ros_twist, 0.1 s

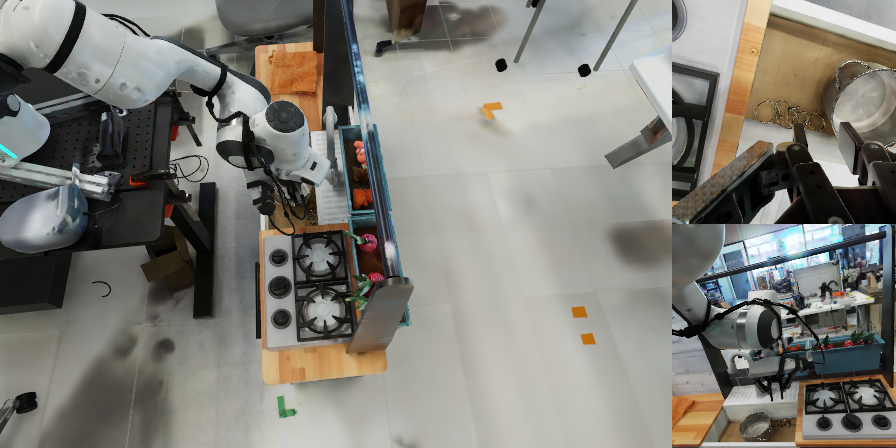R 649 -140 198, -5 11 -99, -30 95 12, 31. Camera 717 -680 1100, 4 44 -90, 100 -7 1

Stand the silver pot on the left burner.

twist: {linear: {x: 0.001, y: 0.080, z: -0.171}, angular: {x: 0.04, y: 0.06, z: -0.16}}
gripper: {position: 0.031}
